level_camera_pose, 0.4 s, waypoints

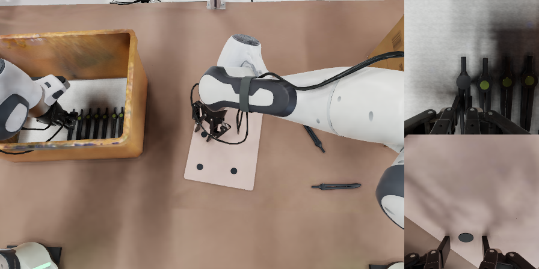R -42 838 295, -33 87 -37, 75 0 -66, 48. L -499 833 331, 0 100 0, 100 0 1, 13. Camera 853, -5 94 33, 100 6 0
R490709324467587463575500434048 L375708333500600500600500501013

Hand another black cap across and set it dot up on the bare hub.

R489709324467587463575500433044 L375708333500600500600500501003
